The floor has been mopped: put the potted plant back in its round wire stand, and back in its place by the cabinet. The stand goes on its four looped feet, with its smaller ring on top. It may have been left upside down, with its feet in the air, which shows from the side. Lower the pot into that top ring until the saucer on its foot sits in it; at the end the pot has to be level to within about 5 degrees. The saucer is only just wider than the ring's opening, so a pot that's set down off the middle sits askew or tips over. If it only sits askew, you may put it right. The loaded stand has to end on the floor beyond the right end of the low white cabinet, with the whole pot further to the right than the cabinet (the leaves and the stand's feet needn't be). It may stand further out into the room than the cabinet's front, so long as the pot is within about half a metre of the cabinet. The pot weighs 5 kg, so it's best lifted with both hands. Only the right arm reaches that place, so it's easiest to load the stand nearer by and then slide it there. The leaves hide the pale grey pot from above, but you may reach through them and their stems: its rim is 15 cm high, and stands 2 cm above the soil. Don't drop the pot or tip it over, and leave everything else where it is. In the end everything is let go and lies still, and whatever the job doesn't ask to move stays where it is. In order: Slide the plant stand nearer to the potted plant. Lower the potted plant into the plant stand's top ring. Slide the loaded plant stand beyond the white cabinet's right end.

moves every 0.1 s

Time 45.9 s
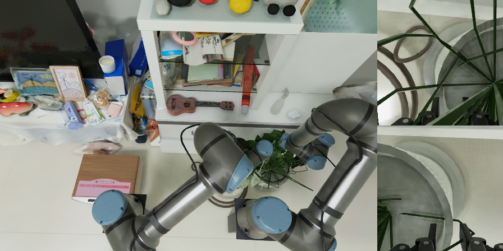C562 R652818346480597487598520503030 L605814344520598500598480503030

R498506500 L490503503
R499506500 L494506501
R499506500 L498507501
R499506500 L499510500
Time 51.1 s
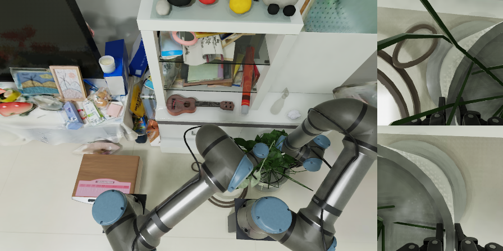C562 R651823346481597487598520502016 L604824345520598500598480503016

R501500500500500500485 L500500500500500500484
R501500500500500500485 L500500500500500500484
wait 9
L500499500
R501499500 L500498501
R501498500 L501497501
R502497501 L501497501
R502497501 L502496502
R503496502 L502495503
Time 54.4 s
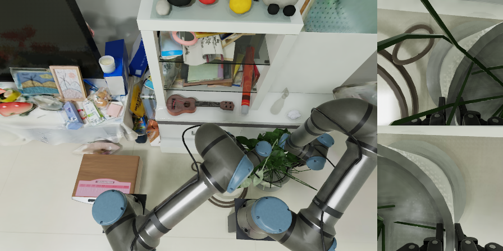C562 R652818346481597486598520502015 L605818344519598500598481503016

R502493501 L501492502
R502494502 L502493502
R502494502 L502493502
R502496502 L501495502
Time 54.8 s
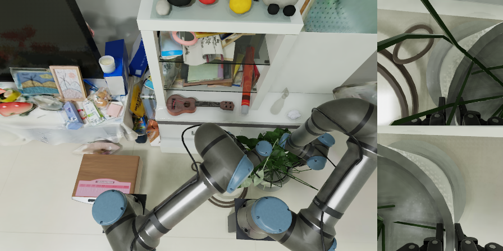C562 R652817346480597486598520502015 L606817344519598500598481503016

R502496502 L501495502
R502498502 L501497502
R502498502 L502497502
R502498502 L502497502
R502498502 L502497502
R502498502 L502497502
R502498502 L502497502
R502498502 L502497502
R502498502 L502497502
R502498502 L502497502
R502498502 L502497502
R502498502 L502497502
R502497502 L502497502
R502497502 L502496502
R502496502 L502495502
R502496502 L501494503
R502495502 L501494503
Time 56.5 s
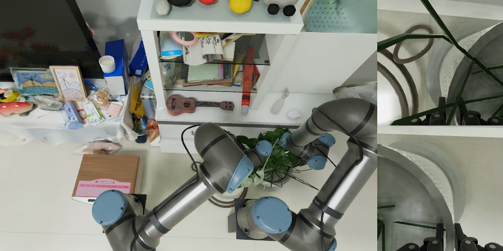C562 R652816346480597486598520502015 L606816344519598500598481503016

R502494502 L501493502
R502493502 L501493502
R501493502 L501492502
R501494502 L501493502
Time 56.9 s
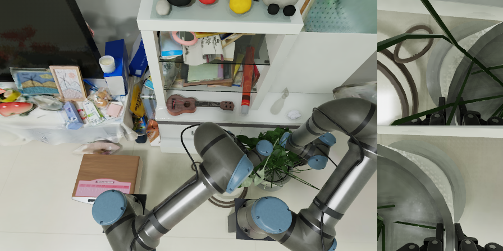C562 R652815346480597486598520502015 L606815344520598500598480503016

R501494502 L501493502
R501494502 L501493502
R501493502 L501492502
R501493502 L501492502
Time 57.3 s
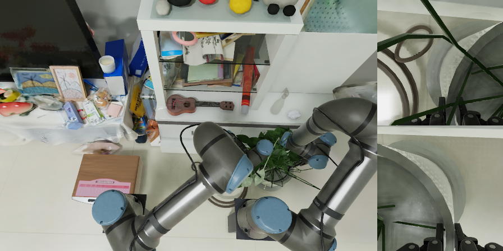C562 R652813346480597486598520502015 L605813344519598500598481503016

R501493502 L501492502
R501494502 L501493502
R501494502 L501493502
R501493502 L501492502
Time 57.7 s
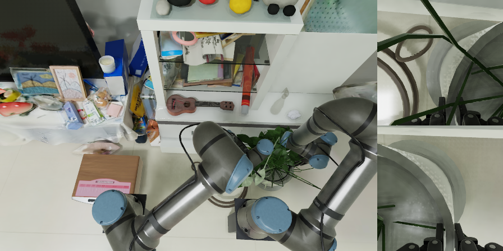C562 R652812346481597486598520502015 L605812344519598500598481503016

R501493502 L500492502
R500493502 L500492502
R500494502 L500493502
R501493502 L501492503
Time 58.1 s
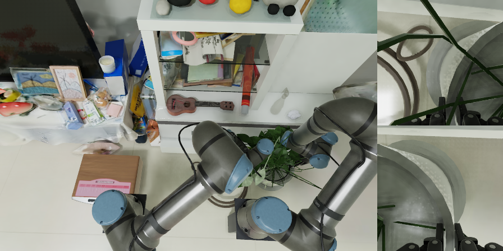C562 R652810346481597486598520502015 L605810344519598500598481503016

R501493502 L501492503
R501493502 L500492503
R500494502 L500493502
R500494502 L500493502
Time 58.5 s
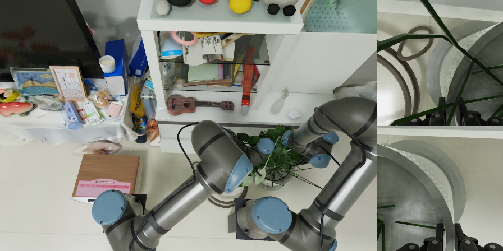C562 R652808346480597486598520502015 L605809344519598500598481503016

R500494502 L500493502
R500493501 L500492502
R500493501 L500492502
R500493502 L500492503
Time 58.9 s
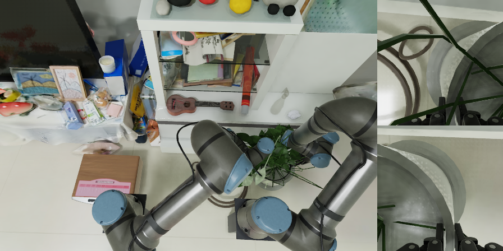C562 R651807345481597486598520502015 L604807344519598500598481503016

R499494502 L499493503
R499494502 L499493503
R499494501 L499492502
R500493501 L499492502
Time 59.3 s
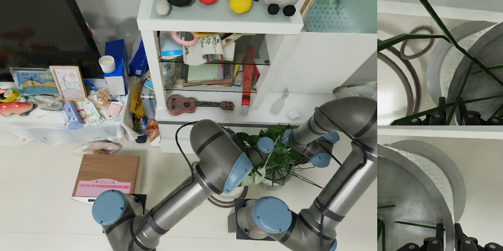C562 R651805345481597486598520502015 L604806344519598500598481503016

R499494501 L499492502
R500494502 L500492502
R499494502 L499493502
R499493502 L499493502
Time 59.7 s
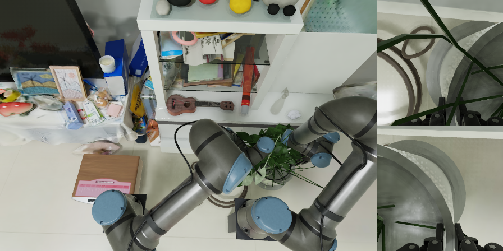C562 R650804345481597486598520502015 L603804344519598500598481503016

R498493501 L498493502
R500500500 L500500500
R500500500 L500500500500500500490
R503499502 L504499502
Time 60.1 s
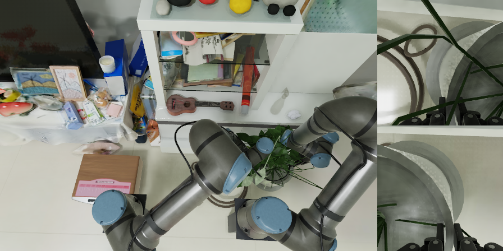C562 R649805344480597485598520502014 L602805343518598499598482503015

R506502504 L508505503
R509505505 L511509504
R508511504 L510511502
R507511502 L510511502
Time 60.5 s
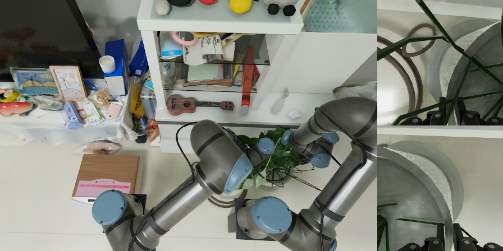C562 R651807345480597486598520502011 L603807343518598499598482503015

R507506503 L514515506
R512511504500500500492 L518515507
R509510505 L521521508501500499494
R501504500 L502511498
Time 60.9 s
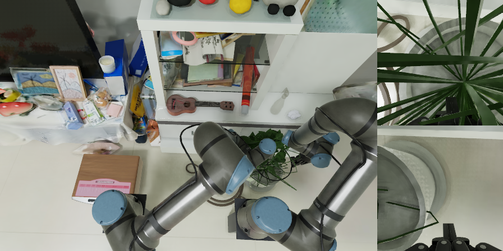C562 R653809346481597486598520502000 L608811345519598500598481503000

L500506499
L498503499
L498503499
L499503499
R495502500500500500530 L493504499499500499530
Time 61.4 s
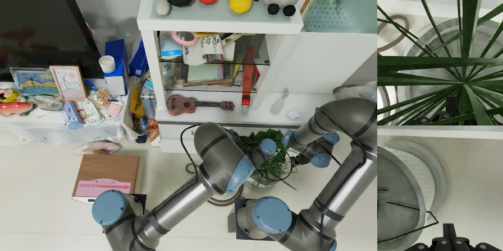C562 R653809346480597486598520502000 L608812345519598500598481503000

R490504500500500501530 L487505500498500499530
R490504500500500501529 L488504500498500499529
R490504500500500501516 L490501501499500499517
R489504500500500501500 L488501501499500498505
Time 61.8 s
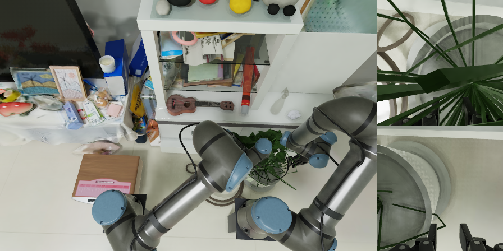C562 R650811346480597486598521502030 L604814344520598498598480503030

R490503500 L489501501
R490503500 L489501502498500499500
R489504500500500502500 L489501501498501499500
R490504500 L489501501
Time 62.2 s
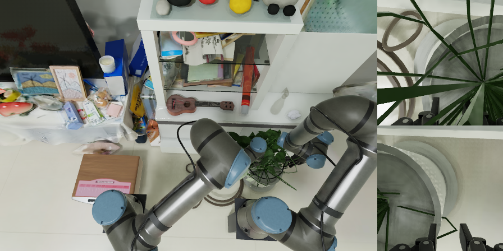C562 R646812346478597486597523502030 L600814345522598495598479503030

R491505500 L490501501
R491505501 L489501501499500499500
R491505500 L490501501
R493506500499500501500 L492503501498500498500
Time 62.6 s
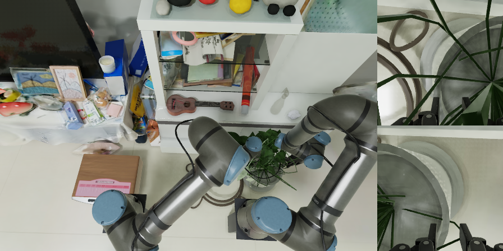C562 R643814347477596486597523503030 L596815345523597494597478503030

R494507499 L493505501
R494508500 L491507501
R496508500 L493510499
R498508500 L496511499
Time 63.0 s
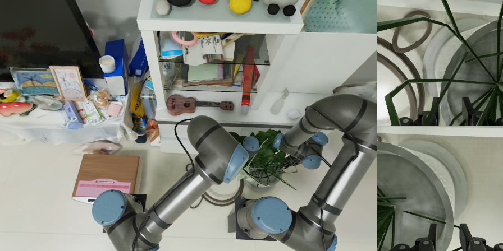C562 R642816346477596485597524502030 L594817345524597494597476503030

R499509500 L498511499
R499507500 L500509500499500500500
R499506500 L500509500
R499505500 L500508500
